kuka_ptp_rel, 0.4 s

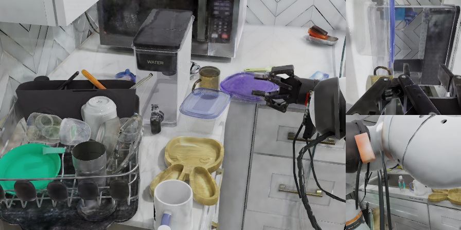R joints -47 51 -14 -76 100 81 -36, 623 -445 122, 81 58 1, -1 -1 100, 46. Camera -69 412 689, 66 -53 -53, -63 -78 0

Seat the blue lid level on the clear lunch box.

PTP_REL {A1 0.10, A2 0.09, A3 -0.23, A4 0.01, A5 0.14, A6 -0.13, A7 -0.01}
GRIP(45.4)
